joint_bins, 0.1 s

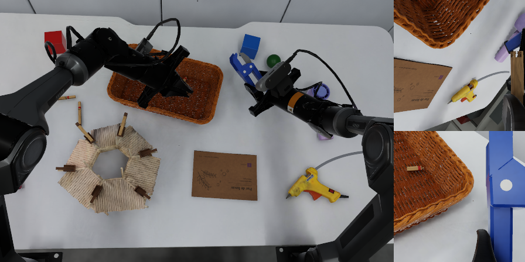R joints -6 112 -48 -57 -38 14, 450 -212 124, 71 50 -50, 65 -74 18, 44. L joints -24 120 -91 -53 56 -24, 380 -26 195, -3 -74 -67, 50 -60 63, 6. Camera 3 7 862, 38 -8 -92, -2 -100 7

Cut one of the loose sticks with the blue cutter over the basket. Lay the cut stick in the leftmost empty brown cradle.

127 125 133 141 134 125 105 127 126 132 128 127 143 0
